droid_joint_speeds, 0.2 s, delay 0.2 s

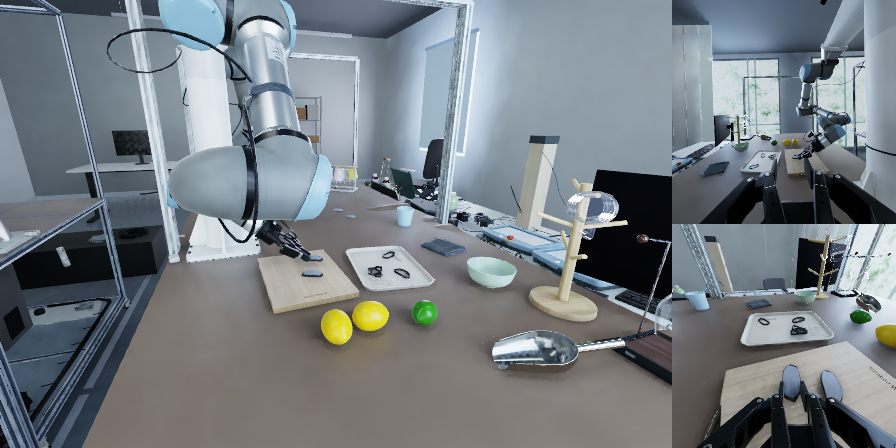R joints -10 -88 118 -109 36 131, 248 -317 53, 77 -22 -60, -27 -96 1, 29. L joints -34 -108 -80 -224 -113 -25, 349 177 280, -1 -100 0, -100 1 0, 46. Camera 49 -1247 464, 29 91 -31, 95 -31 0

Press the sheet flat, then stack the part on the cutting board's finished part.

[0.00, 0.00, 0.00, 0.01, 0.00, -0.01, 1.00, 0.00, 0.00, 0.00, 0.00, 0.00, 0.00, 0.48]
